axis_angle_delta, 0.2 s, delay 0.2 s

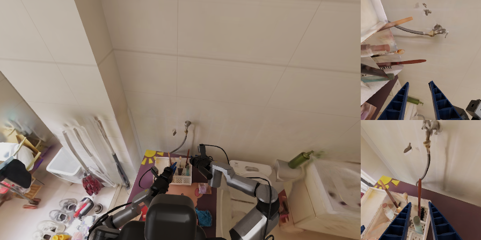R 543 -132 229, 71 36 -60, 34 -93 -16, 30. L 476 -15 213, 89 -38 -24, 25 -3 97, 35. Camera -69 -50 1229, 68 2 -73, 6 -100 3

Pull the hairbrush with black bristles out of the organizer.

right position: 1.3 0.8 -1.6; rotation: 0.53 0.65 -0.55 0.8; gripper: 2.9
left position: 0.0 0.0 0.0; rotation: -0.67 -0.56 0.48 0.1; gripper: 3.5
